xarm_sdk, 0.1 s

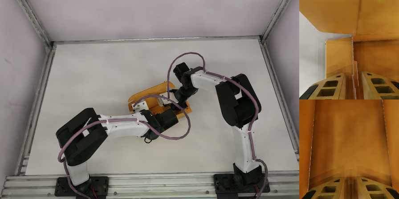R 316 -39 15, -24 56 -79, 92 40 0, 12. L 255 73 42, 58 24 -78, 38 -92 0, 16. Camera -141 21 943, 49 2 -87, -1 -100 -3
right.set_servo_cartesian([315.8, -39.2, 14.9, 180.0, -37.6, 113.3])
right.set_gripper_position(113)
left.set_servo_cartesian([255.3, 72.8, 42.2, -179.8, -38.7, 22.4])
left.set_gripper_position(147)

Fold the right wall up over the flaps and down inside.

right.set_servo_cartesian([316.7, -44.6, 8.1, 180.5, -35.5, 113.0])
right.set_gripper_position(105)
left.set_servo_cartesian([242.6, 73.3, 72.6, -180.1, -38.3, 23.0])
left.set_gripper_position(278)
